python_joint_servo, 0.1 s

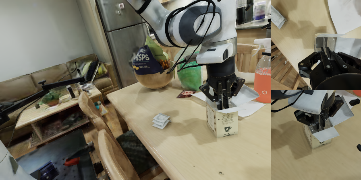R joints 1 36 -9 -107 4 143 105, 634 -94 104, 1 -5 -100, 90 -44 3, 15. Camera 229 -387 416, 35 85 -39, 86 -46 -23
arm.servo_j([0.009, 0.629, -0.153, -1.860, 0.075, 2.489, 1.831])
arm.gripper.move(0.015)

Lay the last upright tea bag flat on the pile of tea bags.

arm.servo_j([-0.023, 0.641, -0.121, -1.829, 0.113, 2.456, 1.789])
